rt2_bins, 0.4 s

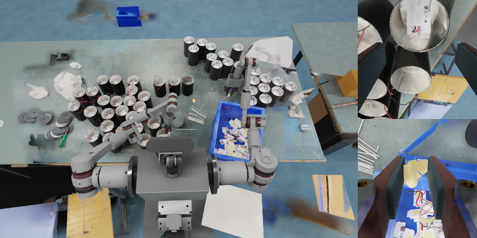R 587 -379 277, 5 0 -100, -7 -100 0, 21. L 358 64 250, -9 22 -97, -93 -38 1, 64. Camera -192 -24 1414, 47 -1 -88, -3 -100 -1

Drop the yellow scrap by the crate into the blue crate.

0 54 127 123 127 136 200 199 128 128 128 128 128 128 41
